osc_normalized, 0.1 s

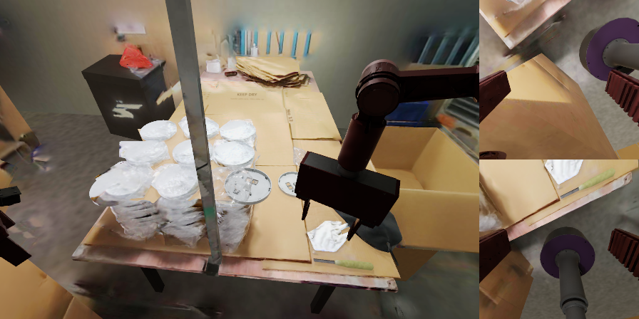R 474 -188 257, 1 0 -100, -51 -86 -1, 92. L 386 396 343, 0 -4 -100, -63 -77 3, 92. Base. Camera 175 0 692, 77 1 -64, 0 -100 -1

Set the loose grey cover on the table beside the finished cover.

[0.000, 0.000, 0.000, 0.000, 0.000, 0.000, -0.98, 0.000, 0.000, 0.000, 0.000, 0.000, 0.000, -1.00, 0.029, -0.013, 0.015]
